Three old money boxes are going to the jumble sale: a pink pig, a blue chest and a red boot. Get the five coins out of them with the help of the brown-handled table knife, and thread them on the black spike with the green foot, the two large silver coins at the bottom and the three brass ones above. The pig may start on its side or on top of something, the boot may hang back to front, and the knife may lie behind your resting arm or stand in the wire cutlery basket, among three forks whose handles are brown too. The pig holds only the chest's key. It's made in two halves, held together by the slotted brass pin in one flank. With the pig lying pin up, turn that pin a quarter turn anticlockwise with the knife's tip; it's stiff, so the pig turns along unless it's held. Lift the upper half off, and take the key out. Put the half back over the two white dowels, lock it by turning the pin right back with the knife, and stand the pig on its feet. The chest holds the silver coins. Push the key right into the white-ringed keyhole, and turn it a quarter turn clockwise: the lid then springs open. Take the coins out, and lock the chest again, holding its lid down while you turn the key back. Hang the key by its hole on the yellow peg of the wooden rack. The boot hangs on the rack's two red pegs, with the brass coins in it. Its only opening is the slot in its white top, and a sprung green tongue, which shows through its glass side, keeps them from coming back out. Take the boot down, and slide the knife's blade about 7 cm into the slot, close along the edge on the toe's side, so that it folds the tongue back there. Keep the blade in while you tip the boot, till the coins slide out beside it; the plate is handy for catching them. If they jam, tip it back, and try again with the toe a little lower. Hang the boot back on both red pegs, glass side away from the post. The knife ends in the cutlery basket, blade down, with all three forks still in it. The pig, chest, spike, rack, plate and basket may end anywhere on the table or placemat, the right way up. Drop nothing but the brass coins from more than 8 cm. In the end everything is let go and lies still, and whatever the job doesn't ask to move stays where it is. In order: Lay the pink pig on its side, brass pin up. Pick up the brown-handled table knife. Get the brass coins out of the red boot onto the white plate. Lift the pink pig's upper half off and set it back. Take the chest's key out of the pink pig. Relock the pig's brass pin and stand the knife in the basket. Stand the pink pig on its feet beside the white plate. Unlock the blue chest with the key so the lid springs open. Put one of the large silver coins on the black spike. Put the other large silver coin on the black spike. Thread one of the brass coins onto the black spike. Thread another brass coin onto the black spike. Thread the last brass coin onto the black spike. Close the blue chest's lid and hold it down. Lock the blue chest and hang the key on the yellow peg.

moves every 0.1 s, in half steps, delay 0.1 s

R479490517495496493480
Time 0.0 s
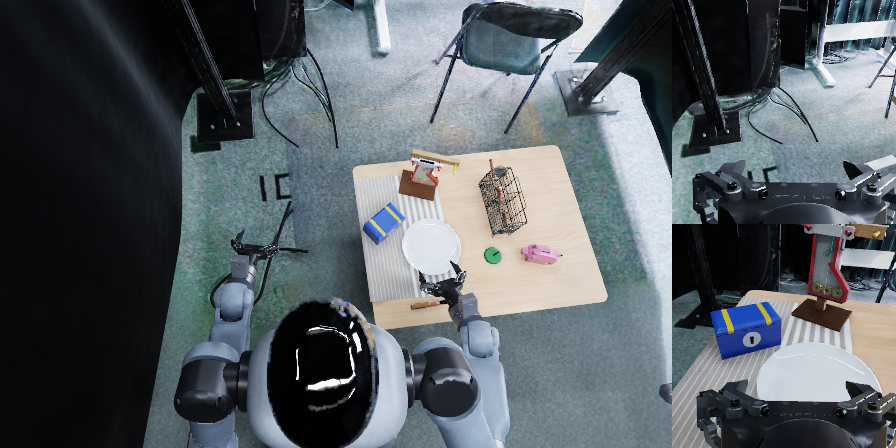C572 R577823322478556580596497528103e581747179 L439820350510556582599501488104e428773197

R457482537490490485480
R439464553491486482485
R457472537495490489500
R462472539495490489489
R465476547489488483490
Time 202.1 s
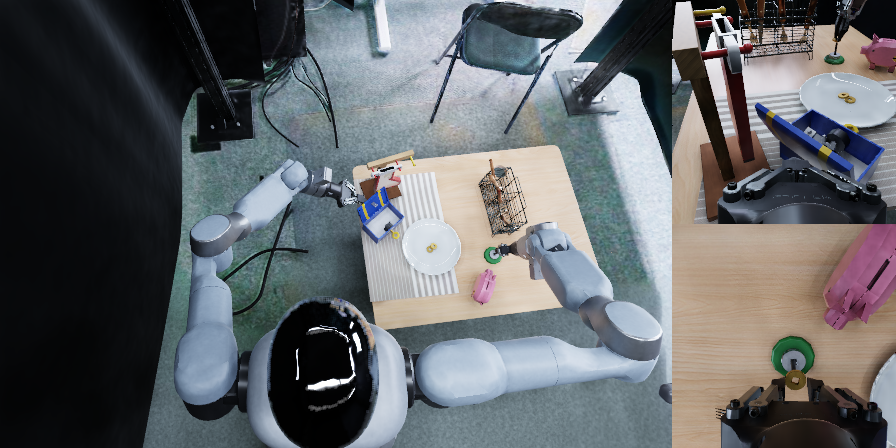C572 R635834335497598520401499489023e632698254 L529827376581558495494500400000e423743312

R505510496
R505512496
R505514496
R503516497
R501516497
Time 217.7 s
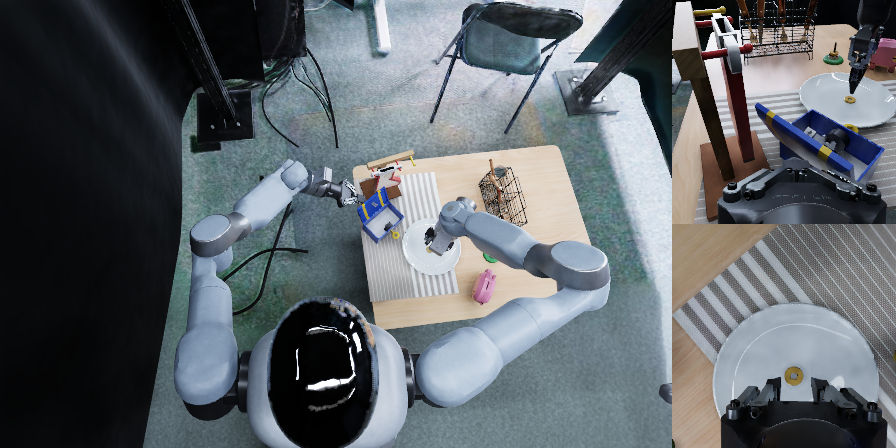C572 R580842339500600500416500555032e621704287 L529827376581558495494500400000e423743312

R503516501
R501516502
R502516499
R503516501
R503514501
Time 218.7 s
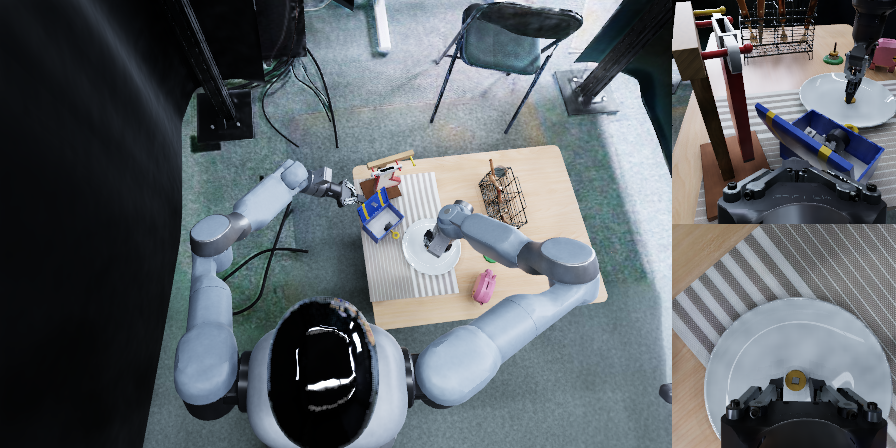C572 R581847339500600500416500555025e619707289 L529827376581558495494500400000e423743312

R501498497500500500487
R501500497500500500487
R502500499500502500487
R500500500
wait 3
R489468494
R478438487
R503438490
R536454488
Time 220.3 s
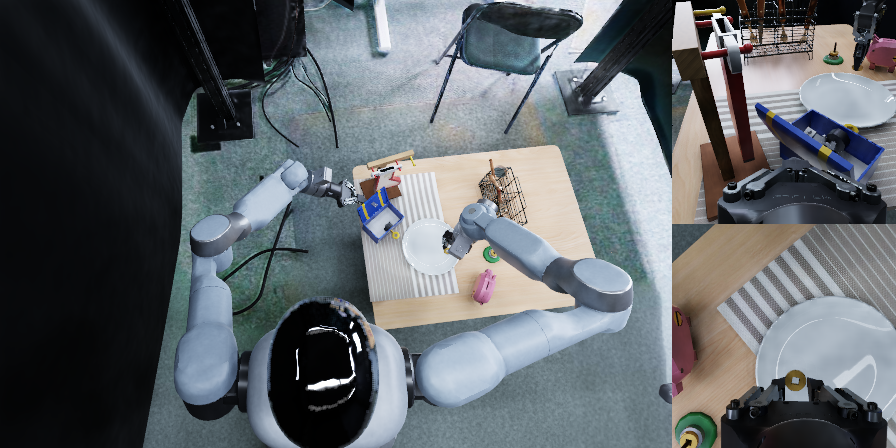C572 R594833335500600499416500555023e627699275 L529827376581558495494500400000e423743312

R550488501
R560486499
R582484501
R553490502
R553490502
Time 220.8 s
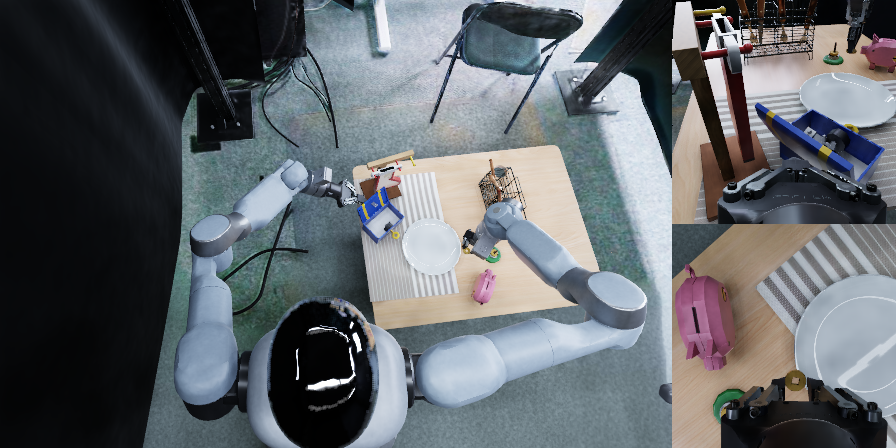C572 R608830334500600500417500555023e629698268 L529827376581558495494500400000e423743312

R562490503
R581488504
R555492503
R549492504e499488498
R549492504e499488503
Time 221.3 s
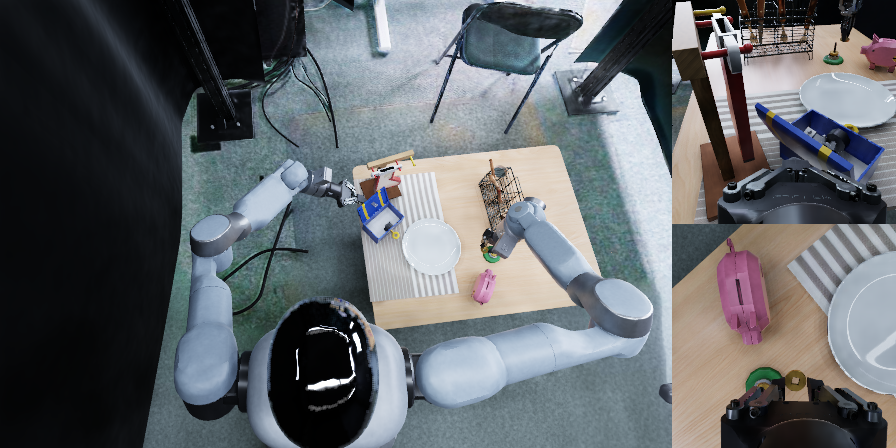C572 R622828334500600500417500555023e630697264 L529827376581558495494500400000e423743312

R556492505
R545494505
R536496503
R529496501
R517504500
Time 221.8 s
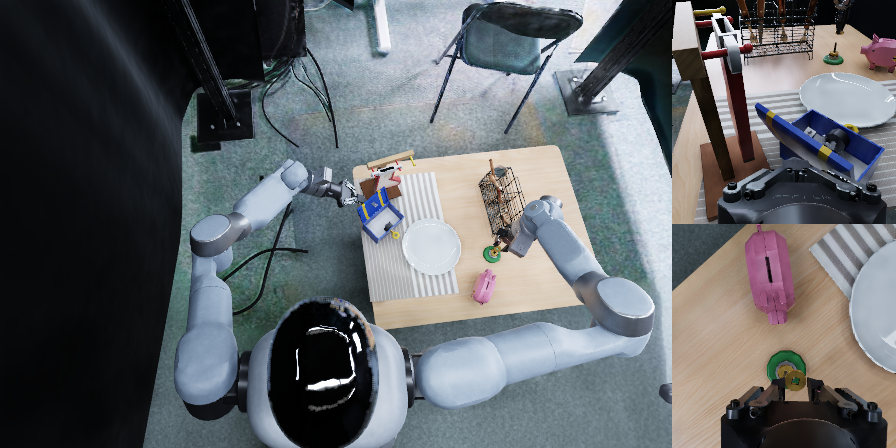C572 R632827335500600500417500555023e630696265 L529827376581558495494500400000e423743312

R511510500
R508514499
R509514501e495490519
R509514501e493490520
R508508503
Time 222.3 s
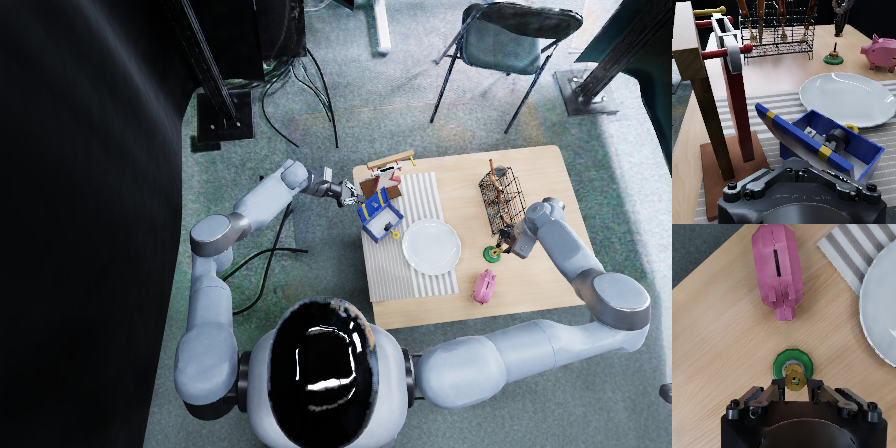C572 R634830335500600500417500555023e630696267 L529827376581558495494500400000e423743312

R504504505
hold
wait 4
R500502500
R500504500
R500508500
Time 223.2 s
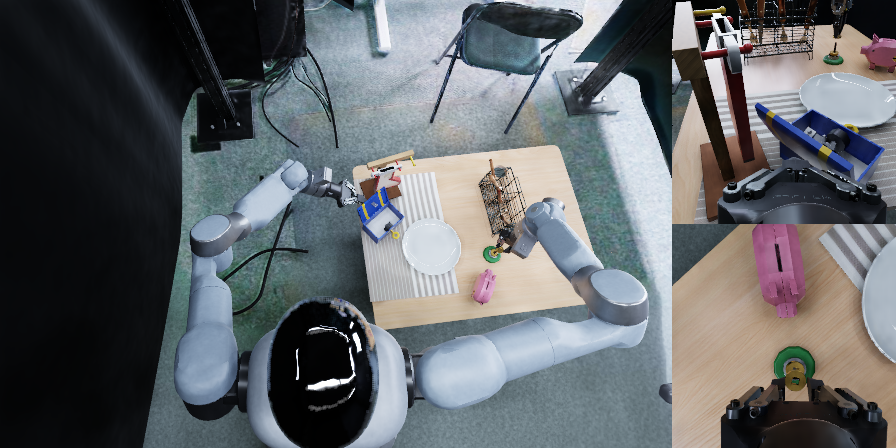C572 R635831335500600500417500555023e629695269 L529827376581558495494500400000e423743312

R500510500
R500510500
R502508499e494490517
R502508499e492488518
R501506502
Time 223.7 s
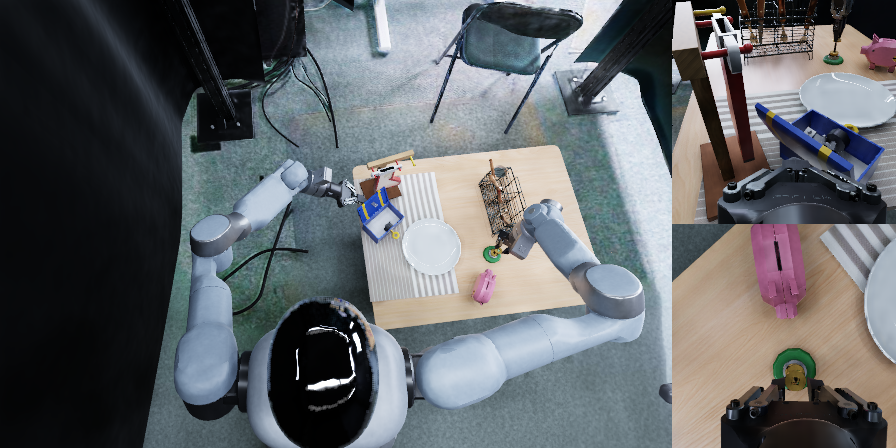C572 R635834335500600500417500555023e628695272 L529827376581558495494500400000e423743312

R499506503
R500510500
R499512498
R501514497
R500514500e491494521
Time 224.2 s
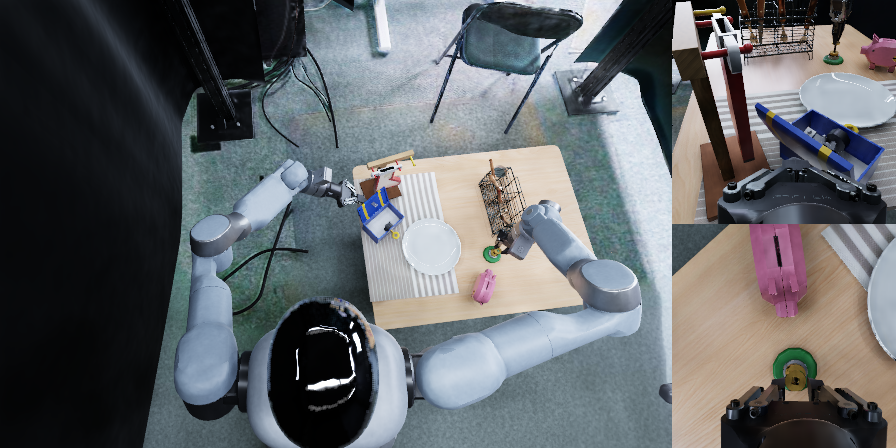C572 R635836336500600500417500555023e627695274 L529827376581558495494500400000e423743312

R500522500e488496529
R502526499
R501518497500500500514
R501506497500500500510
R501500502500500500508
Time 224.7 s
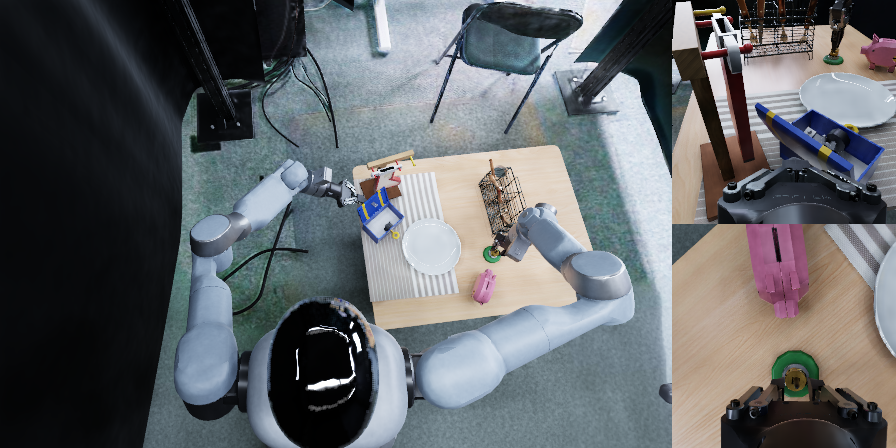C572 R635841335500600500417500555028e625695279 L529827376581558495494500400000e423743312

R500498500
hold
hold
R499458498
R499414498
R496434506
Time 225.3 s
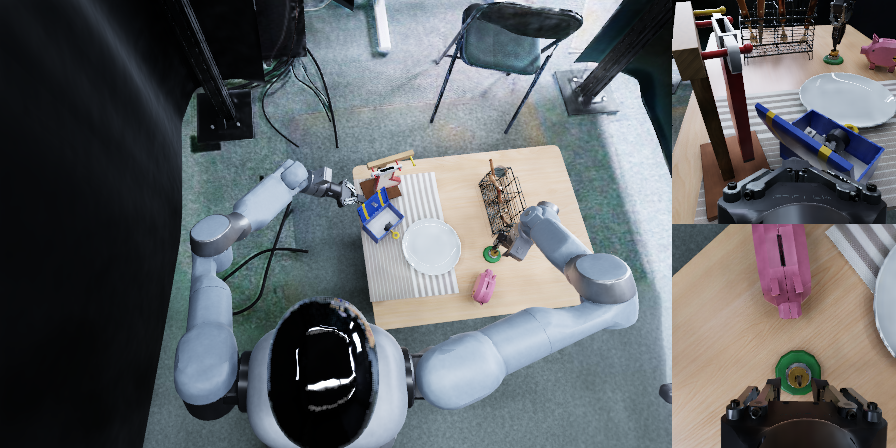C572 R636835335501600499417501555032e626694277 L529827376581558495494500400000e423743312

R490478506e501484493
R494500496e497492508
hold
R497500503
R496500502
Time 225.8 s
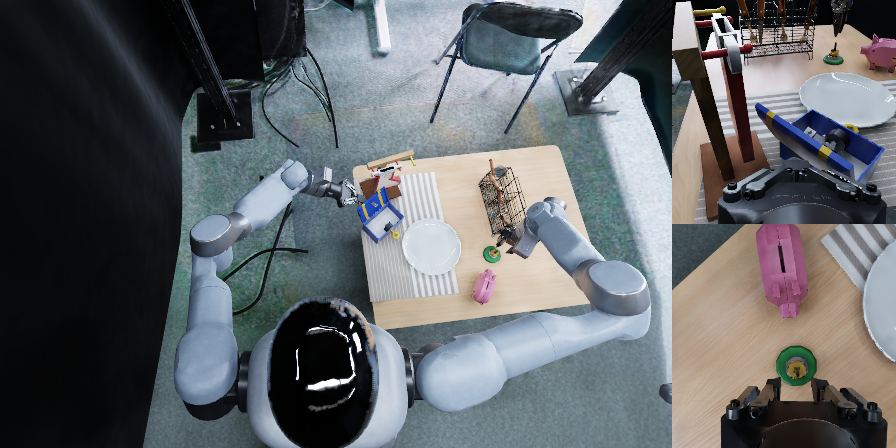C572 R636830335500600500417500555032e628690272 L529827376581558495494500400000e423743312

hold
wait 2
R469490504501508497500
R442480506500516496500
R419476509502516499500
R422466516503522497500
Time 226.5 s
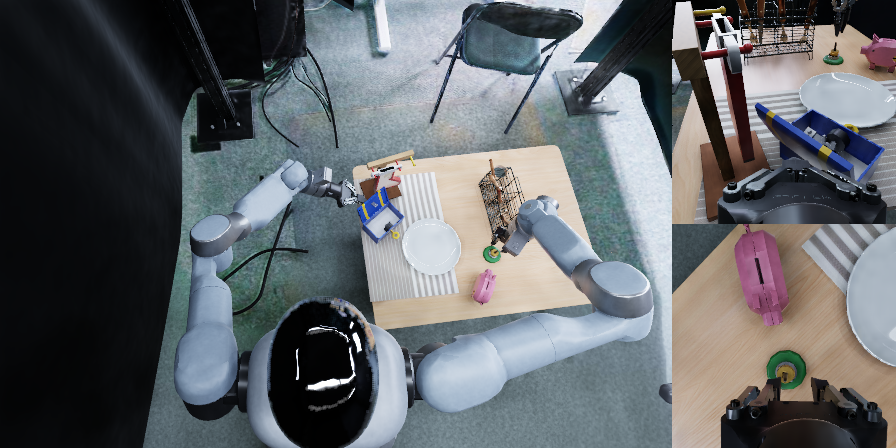C572 R629827336503600500421502562032e628689272 L529827376581558495494500400000e423743312

R424458520503530492500
R438452527505530491500
R451452528505530491500
R473452530507532491500
R479452532507532491500
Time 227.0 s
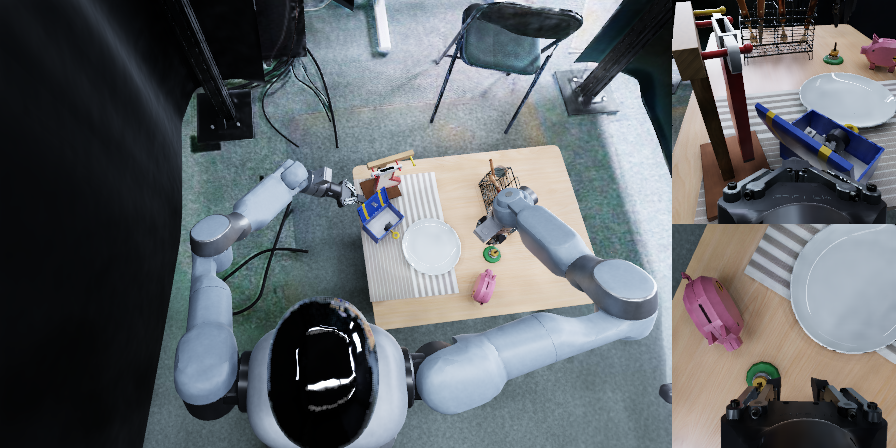C572 R616817341511599502442505581032e627686272 L529827376581558495494500400000e423743312

R489452532507532491500e492480516
R495452535508532493500
R519452536509532490500
R537452537509532490500
R541462533508524493500
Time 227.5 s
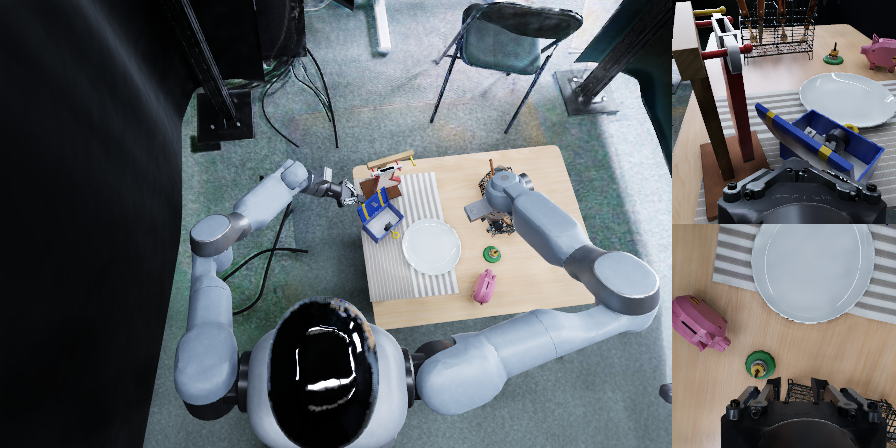C572 R617805349520598503470503595032e626682275 L529827376581558495494500400000e423743312

R538476525505514496500
R532486515504510498500
R525488514504508498500
R519490510502506499500
R516492508502504499500
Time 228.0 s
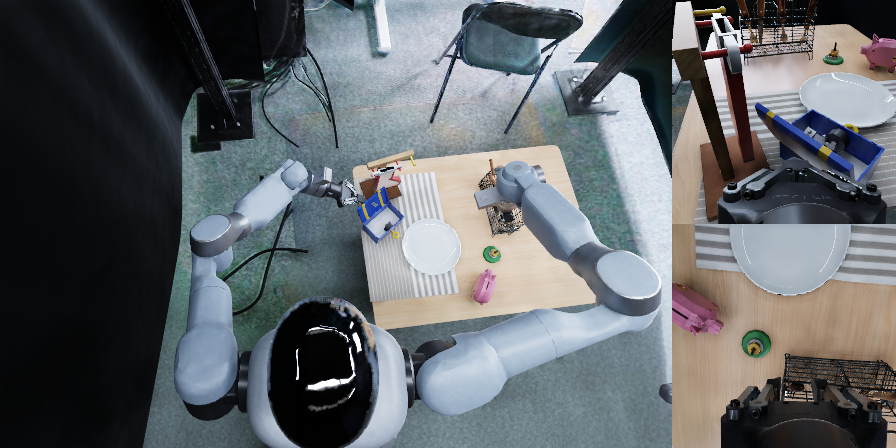C572 R625801353524597504481501598032e625681275 L529827376581558495494500400000e423743312

R515492509502504499500
R514492507502504499500
R516492507502504499500
R514492507502504499500
R509496505
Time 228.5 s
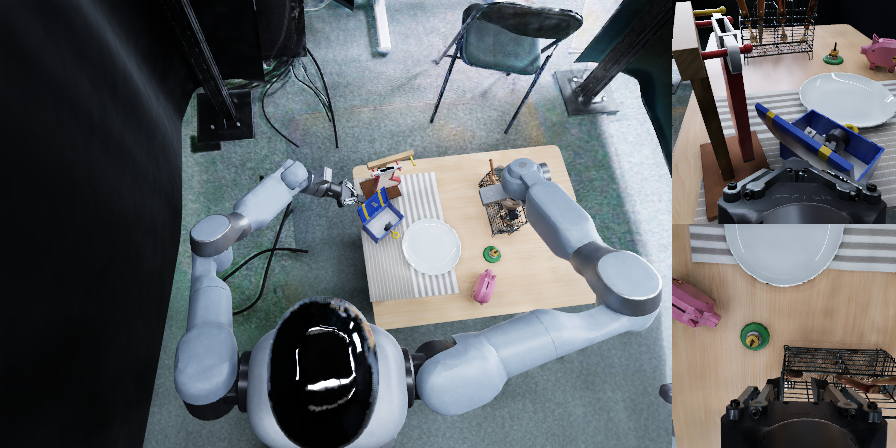C572 R628799354525597504484500599032e625681275 L529827376581558495494500400000e423743312

R503498503
hold
hold
R508520503500502500500
R512536502
R514540498499504498500
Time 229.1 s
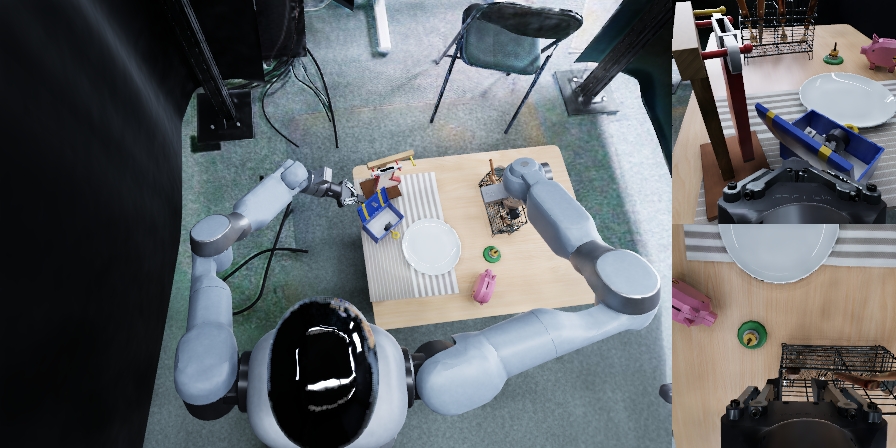C572 R629801355525597504485499599032e625682275 L529827376581558495494500400000e423743312

R508524499
R506520500
R505520502
R504520500
R503512501
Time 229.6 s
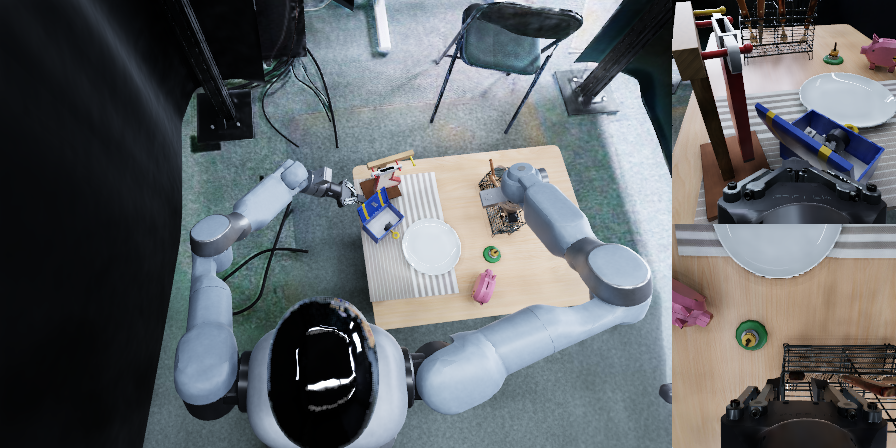C572 R632808355526597504487499599032e624684278 L529827376581558495494500400000e423743312

R501510502
R502512504
R503514501
R503514501
R501512502
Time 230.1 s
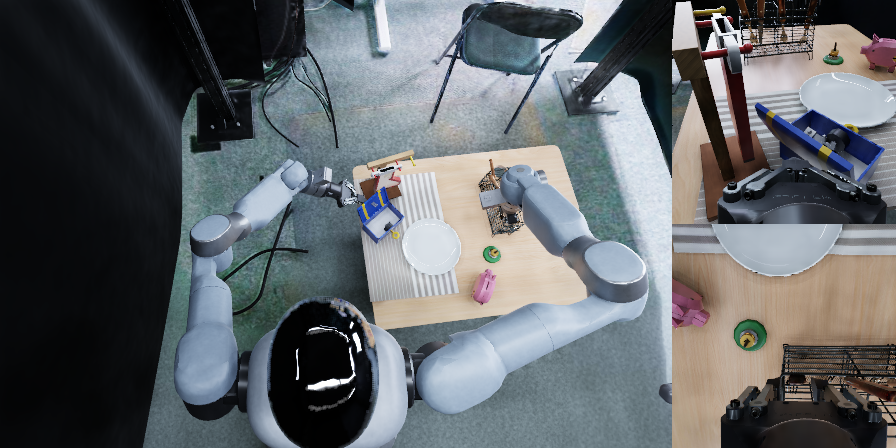C572 R632810355526597504487499599032e624684280 L529827376581558495494500400000e423743312

R501506502500498500467
R499502503500498500467
R498500501500500500478
R500500500500500500483
R500500500500500500483
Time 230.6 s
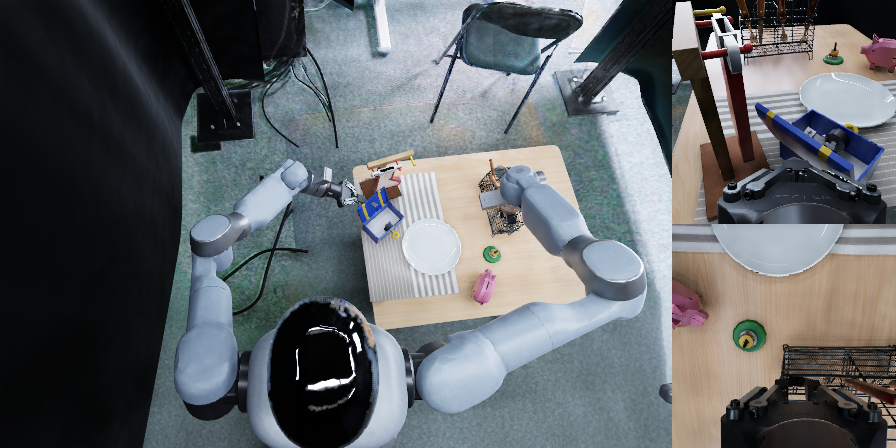C572 R633811355525597504487499599017e624685280 L529827376581558495494500400000e423743312

R500500500500500500483
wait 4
R496492502500500504490
R494484500499500507490
R493478503499500509490
R493478505501500508490
R496478506499500509490
R496476506498500512490
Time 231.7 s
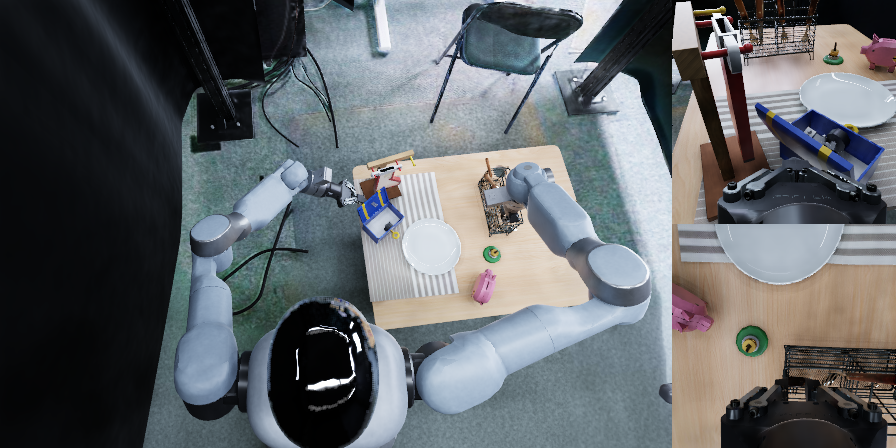C572 R631808355518598502487500599017e625684278 L529827376581558495494500400000e423743312

R499474509501500513490
R501476508501500513490
R503476507500500515490
R507478508499500518490
R512478508499502520490
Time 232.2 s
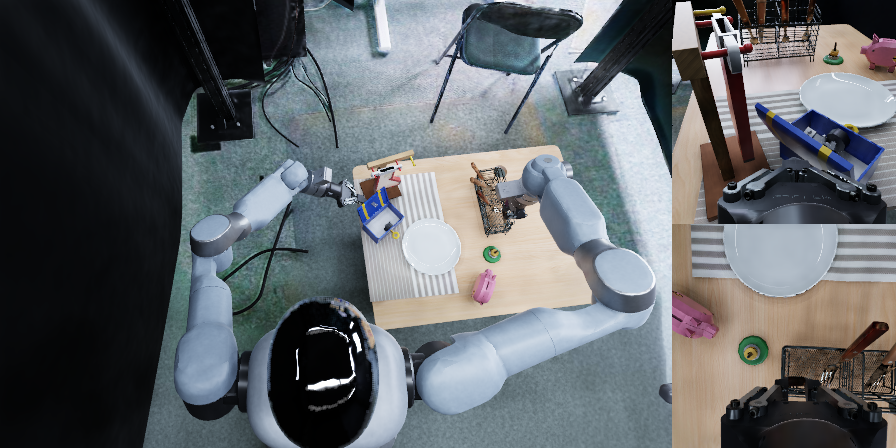C572 R630803355507600501486500599017e625684276 L529827376581558495494500400000e423743312

R514480507499502520490
R516482507499502520490
R516484507497502520490
R516488507497500519490
R516492508498500516490
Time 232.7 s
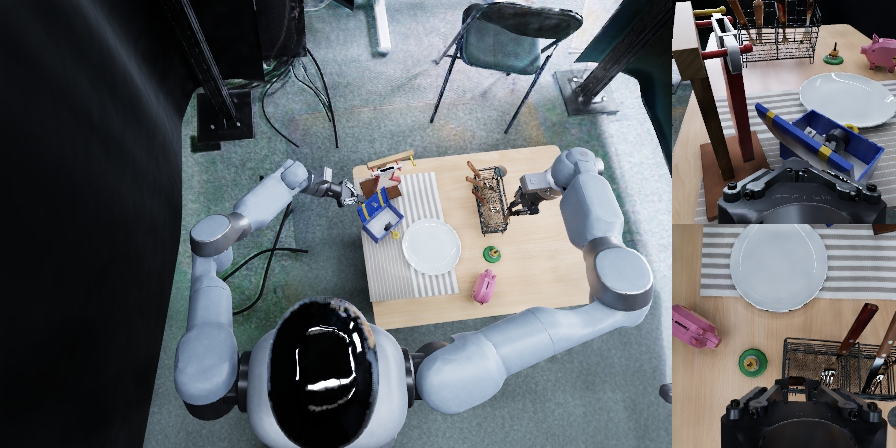C572 R632798356488599498487500599017e625686277 L529827376581558495494500400000e423743312

R518496508500500515490
R516496507498500516490
R516496507498502516490
R518496508498502516490
R516496507499500509490
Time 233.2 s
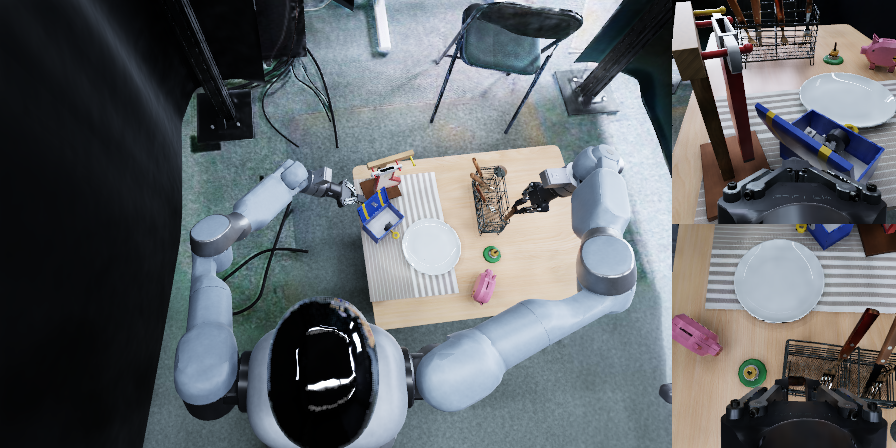C572 R635797357472596496487500599017e622689284 L529827376581558495494500400000e423743312

R512498504
hold
hold
hold
hold
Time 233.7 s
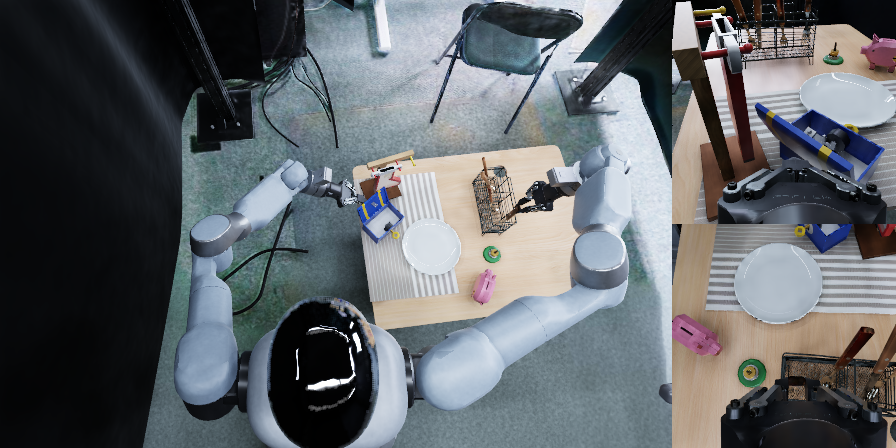C572 R636797358470595496487500599017e621691286 L529827376581558495494500400000e423743312

hold
R483502500502504495490
R466506501502506488490
R452506500502504488490
R454504499501502491490
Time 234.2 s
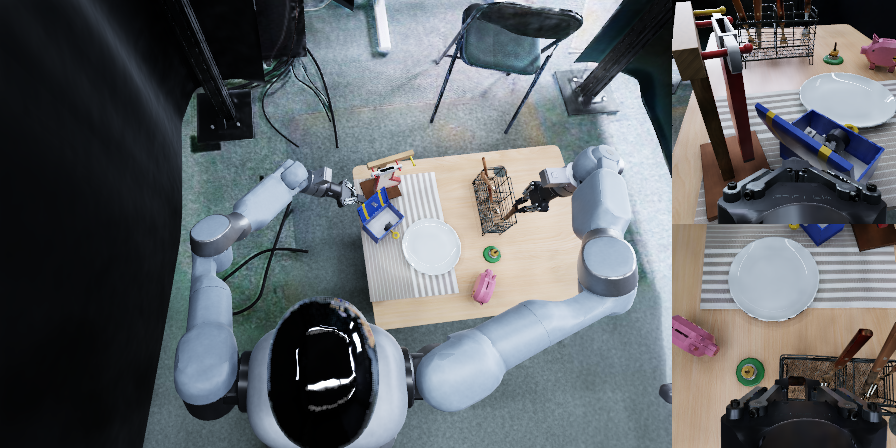C572 R632797358477597498491499600017e623688282 L529827376581558495494500400000e423743312

R466502496500502494490
R475504497500502496490
R480506497500502496490
R483506496500502496490
R486504497500502496490
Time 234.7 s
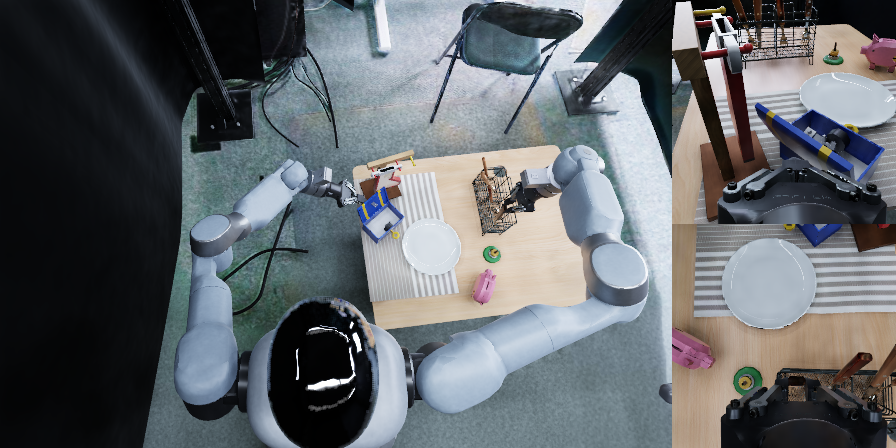C572 R627798358482598499492499600017e624686279 L529827376581558495494500400000e423743312

R488506498500502496490
R488510498500502496490
R490508497
R495504498500500500514
R499502498500500500513
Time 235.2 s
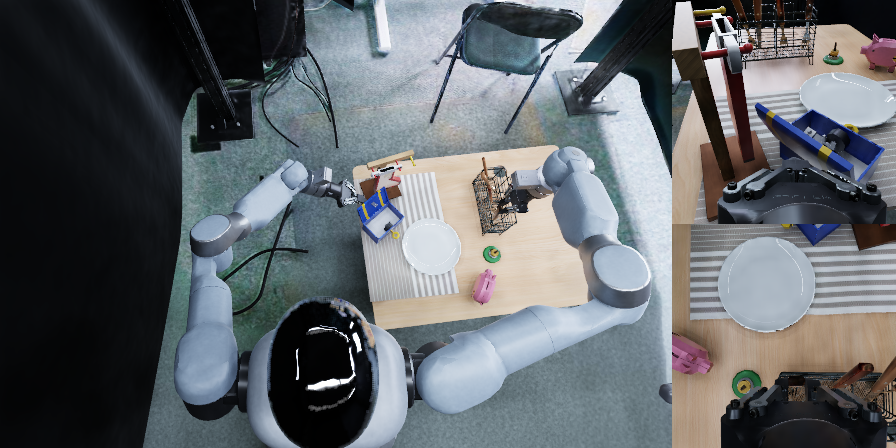C572 R624799358485599500493499600017e625685278 L529827376581558495494500400000e423743312

R501502497500502500511
hold
hold
hold
hold
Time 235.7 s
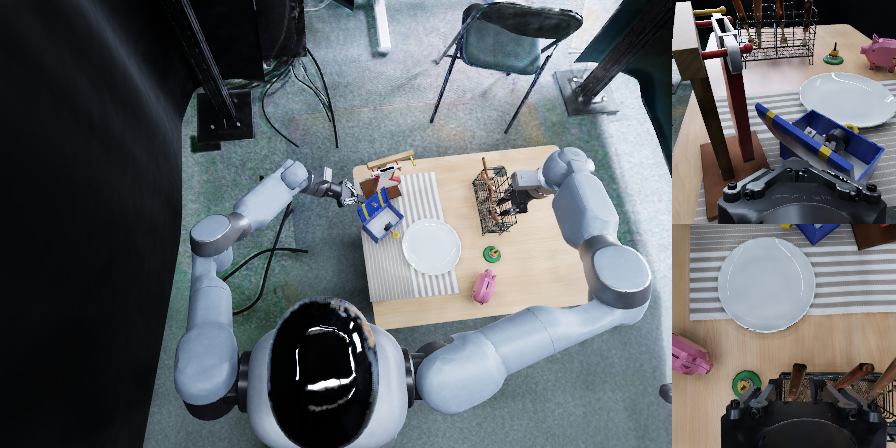C572 R624800358485599500494499600028e625685278 L529827376581558495494500400000e423743312

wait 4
R498502501500500483500
R496506502498498468500
R479506502498496464500
R480506504498496464500
R481508501498496464500
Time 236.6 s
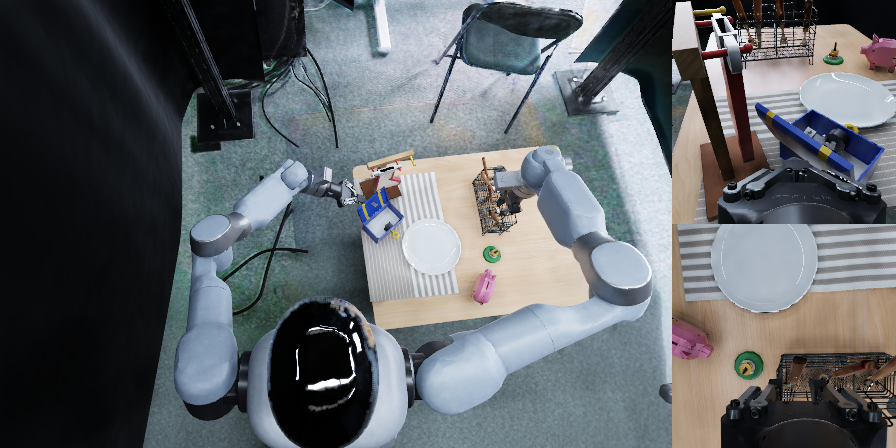C572 R625801358507600499495501600028e623682280 L529827376581558495494500400000e423743312

R486508502498496462500
R485508500498496462500
R487508499498496462500
R488510498498496462500
R488510498498496462500
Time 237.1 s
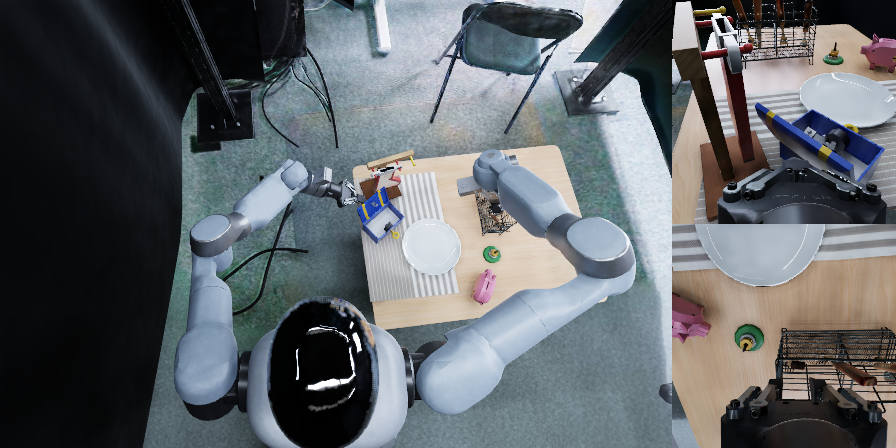C572 R623802359541591499495503600028e615679292 L529827376581558495494500400000e423743312

R488510498498498462500
R489510500498498462500
R490510502498498462500
R494508502498498462500
R523492514503498454500e213474623
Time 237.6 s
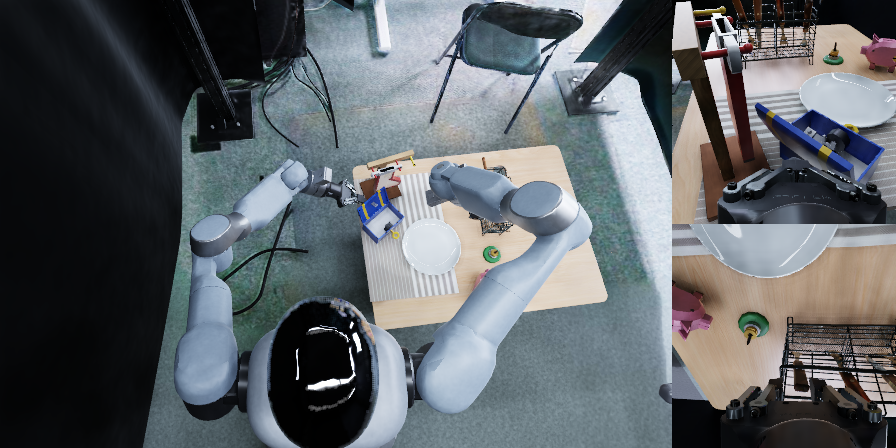C572 R618807357564577497496508600028e594677311 L529827376581558495494500400000e423743312

R538488524505498453500e259522587
R529492523504496468500e354536544
R516502513501496487500
R513506506
R506512504
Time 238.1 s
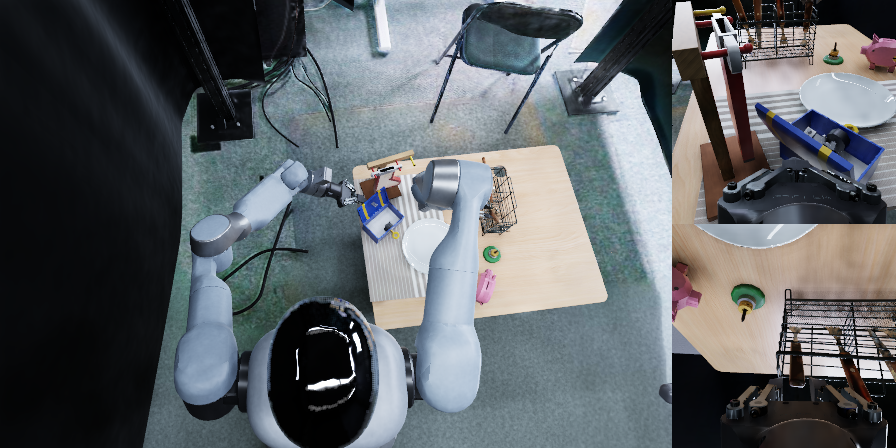C572 R623807359580560498497507600028e556678327 L529827376581558495494500400000e423743312

R508512503
R510514503
R509512501
R503506503500498500495
R500502504500498500495
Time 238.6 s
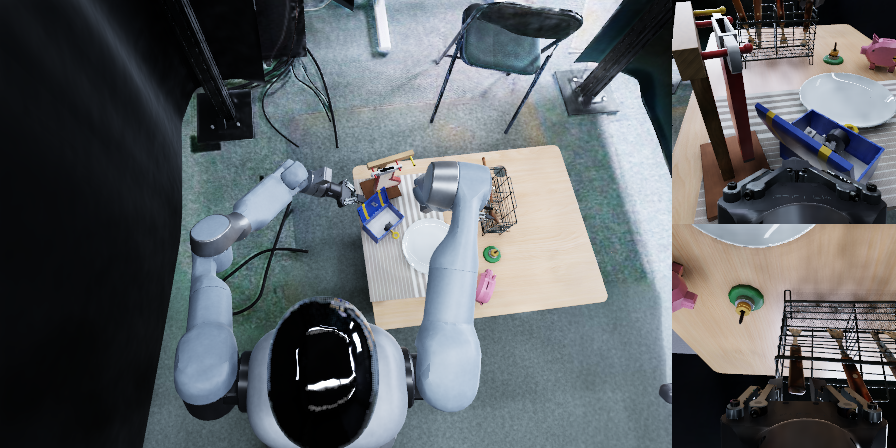C572 R625810359580560498497507600028e557681327 L529827376581558495494500400000e423743312

R499502503500498500495
R498502501500500500495e508500499
R500502500500500500495
R498502501501500502495
R499502503501500502495
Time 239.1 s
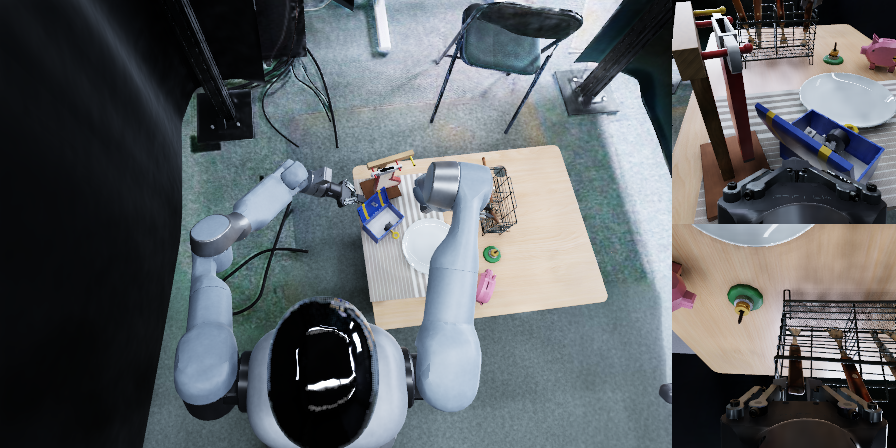C572 R625810359580560498497507600020e557681327 L529827376581558495494500400000e423743312

R498500501498500501495
R496502502498498501495
R497502503500498500495
R497502503500498500495
R498500501500500500508
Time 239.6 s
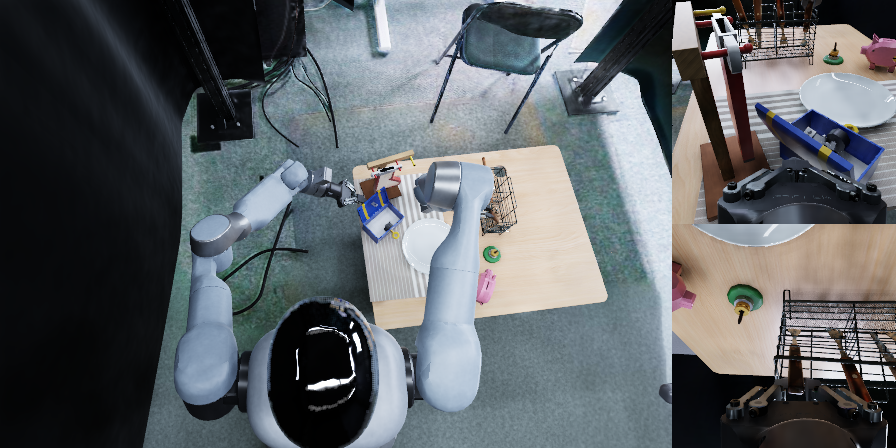C572 R625810359580560498497507600018e558681327 L529827376581558495494500400000e423743312

R498500501
hold
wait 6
R497494503500500504500
R495488504499500509500
R497480503500498511500
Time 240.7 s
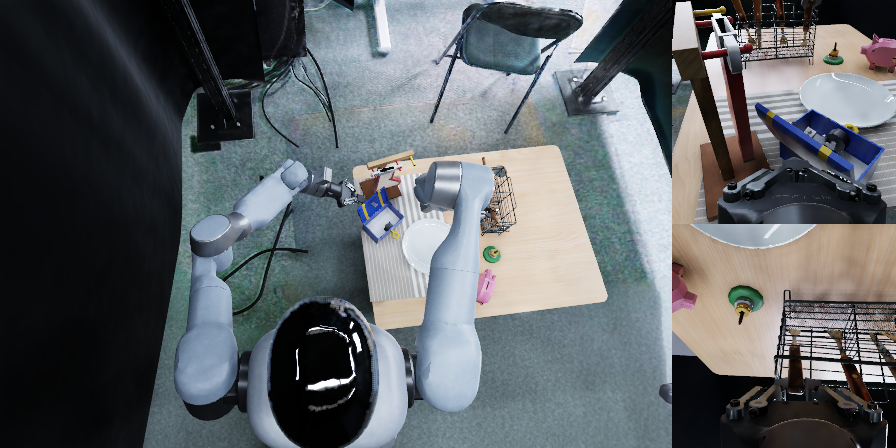C572 R624809359579562498497507600018e558679327 L529827376581558495494500400000e423743312

R500478500500498511500
R499480498499500513500e538462482
R500478500501500513500e544460480
R502478499502500516500
R503480497502498521500
